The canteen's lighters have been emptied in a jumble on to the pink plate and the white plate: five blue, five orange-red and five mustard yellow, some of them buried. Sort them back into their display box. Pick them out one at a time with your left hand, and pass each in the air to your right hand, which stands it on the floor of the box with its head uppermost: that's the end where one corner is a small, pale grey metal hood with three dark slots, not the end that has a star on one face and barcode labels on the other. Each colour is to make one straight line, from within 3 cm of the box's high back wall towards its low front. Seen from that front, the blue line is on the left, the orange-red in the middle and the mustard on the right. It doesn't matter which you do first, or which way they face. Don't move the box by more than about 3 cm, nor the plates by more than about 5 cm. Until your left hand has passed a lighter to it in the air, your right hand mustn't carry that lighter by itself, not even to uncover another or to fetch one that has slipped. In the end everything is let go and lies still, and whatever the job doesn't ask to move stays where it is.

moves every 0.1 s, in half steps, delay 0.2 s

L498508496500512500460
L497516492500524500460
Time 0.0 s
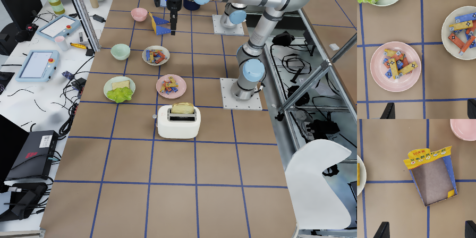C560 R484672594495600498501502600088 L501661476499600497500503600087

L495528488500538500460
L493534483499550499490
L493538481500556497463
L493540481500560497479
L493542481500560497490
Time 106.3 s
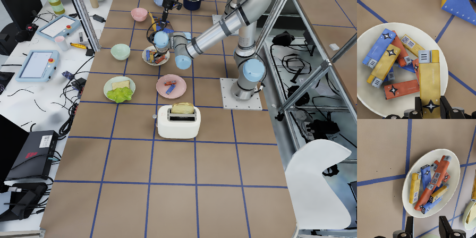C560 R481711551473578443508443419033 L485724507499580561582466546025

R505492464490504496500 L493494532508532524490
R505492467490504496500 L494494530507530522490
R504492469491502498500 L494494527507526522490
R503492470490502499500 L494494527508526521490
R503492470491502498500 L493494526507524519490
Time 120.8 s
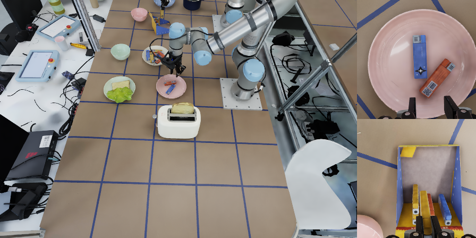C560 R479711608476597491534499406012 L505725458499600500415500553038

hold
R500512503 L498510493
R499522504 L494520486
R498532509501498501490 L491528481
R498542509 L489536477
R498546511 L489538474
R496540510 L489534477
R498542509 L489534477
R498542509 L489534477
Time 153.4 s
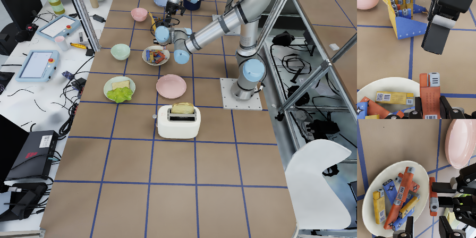C560 R487709535474570434501432427033 L487717522500573569600496504025

R502498491 L496492510503504506490
R502498491 L498494509503506506490
R502498491496500499500 L499494510503506506490
R502498491 L499494510503506506490
R501498493 L498494509504504504490
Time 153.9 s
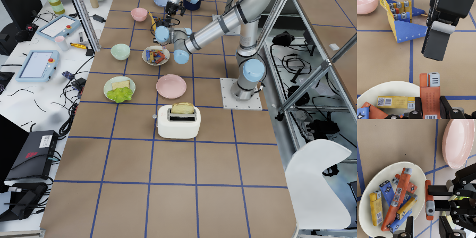C560 R487709534474569433501431428033 L487717523500572570600498502025

R503498494 L496494507
R501498496 L497494506
L497494503
L497494503
L499496501
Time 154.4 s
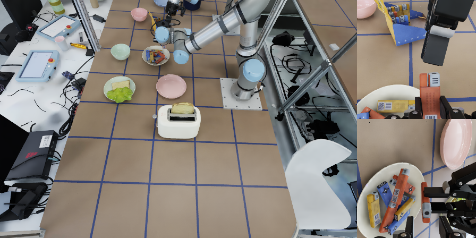C560 R487708534474569432501430429033 L487717524500571571600499500025

L499496501
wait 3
R498506493
R498512487
R498520482499500499500
R497524476
R497528473
R499530472
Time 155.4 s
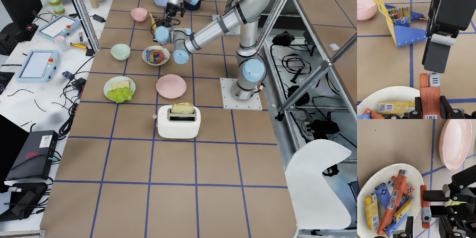C560 R487710532475568432501429429033 L486716524500570571600500500025

R499524477500502500491
R501518484500502500491
R501512490500502500486
R500506494500500500486
R500504497500500500475
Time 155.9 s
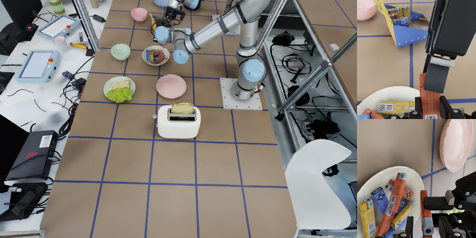C560 R487713528474568431500429430025 L486716524500570571600500500025

R501504499500500500475
R500502500500500500480
R500502500500500500481
R500502500500500500488 L500500500500500500514
R500502500500500500488 L500500500500500500512
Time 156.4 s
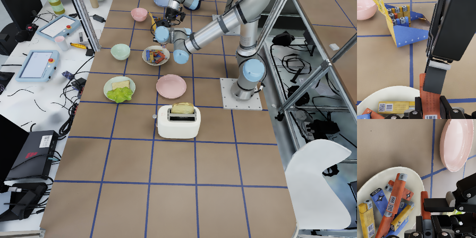C560 R487714528474568431500429430012 L486716524500571571600500500025

R500500500501500499488 L500500500500500500512
L500500500500500500512
L500500500500500500511
hold
hold
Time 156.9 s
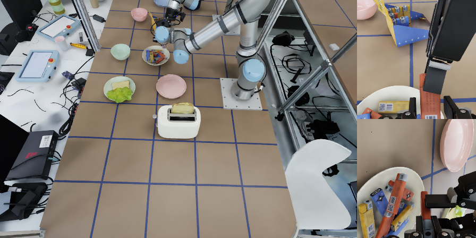C560 R487714528475568432500429429012 L486716524500571571600500500036

hold
hold
hold
hold
hold
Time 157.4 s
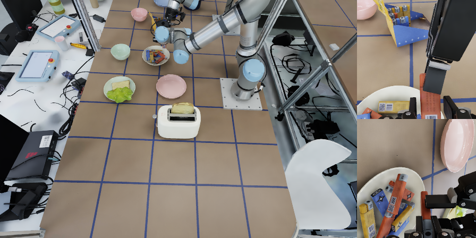C560 R487714528475569432500429429012 L486716524500571571600500500037

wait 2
R501502511 L500500494
R500502521 L499500489
R500502533501500501490 L499500480
R499502540504498501490 L497500473
R498502547509498502490 L496500472495508509500
R497500548512496505490 L493502475491516516500
R495500550514496505490 L489502479487524523500
R494500551516496506490 L484502485486530528500
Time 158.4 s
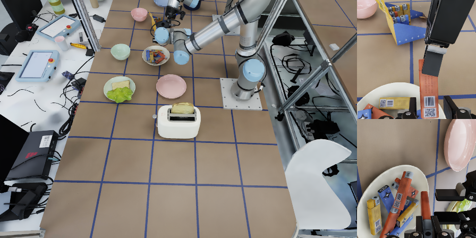C560 R487714534475570433502431427012 L486717521500572570600502498037

R494500551517496505490 L480502493485532529500
R493502553517496505490 L480502498485534529500
R493502553517496505490 L480504501483534528500
R491500551516494503490 L479504503483536528500
R491500551516494503490 L478504504483536528500
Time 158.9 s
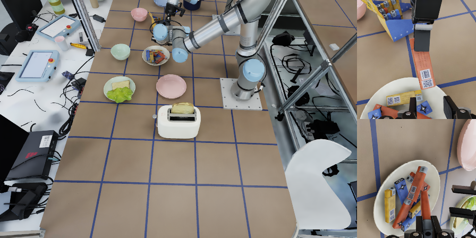C560 R486714541474575439505438422012 L484717520500577564597516481037

R491498551516494503490 L478504504483536528500
R491498551517494505490 L478506504483536528500
R491498551517494505490 L479506505482536526500
R491498551517494505490 L479506505483538525500
R491498551517496505490 L476504505483538525500
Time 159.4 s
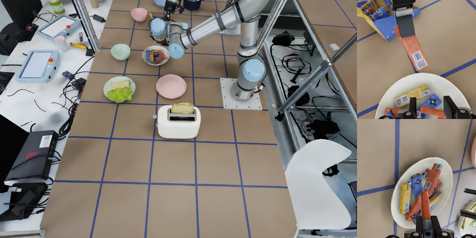C560 R485713548474579445509445417012 L481717520500582557588527461037

R491498551517496505490 L476504505483538525500
R491498551516496503490 L476504505483540522500
R491498551516494503490 L479504505483540522500
R491498551517494502490 L479506505483540522500
R491498551517494502490 L479506505483540522500
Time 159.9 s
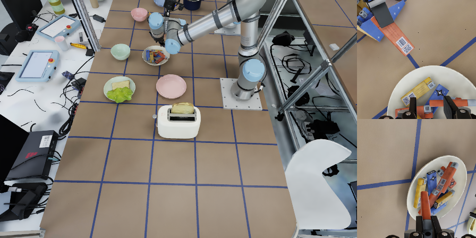C560 R484713555473583450513452413012 L478718521500587550576532444037

R491498551517494502490 L479506505484540521500
R491498551517494502490 L478506504483540519500
R491498551516494503490 L478504504483540519500
R491498551516494503490 L478504504483542519500
R491498551516494503490 L478504507482542516500
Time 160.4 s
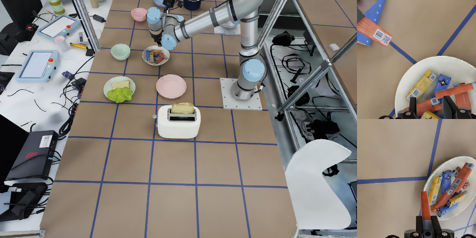C560 R482713562474586457516460410012 L475719522500591542559534427037

R490498553517492502490 L478504507482542516500
R490498553517492502490 L478504507484542515500
R491498551517492502490 L479504505484542515500
R491498551517494502490 L479506505482544514500
R491498551517494502490 L479506505482544514500
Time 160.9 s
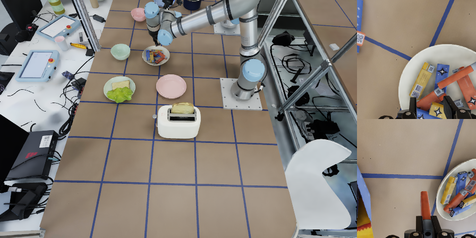C560 R481712571474590464521469407012 L471719523500594533537531412037

R491498551517494502490 L478506504482544514500
R491498551517494502490 L478504504484544512500
R491498551517492502490 L478504504484544512500
R491498551517492502490 L478504504482544511500
R491498551517492502490 L479504505483544509500
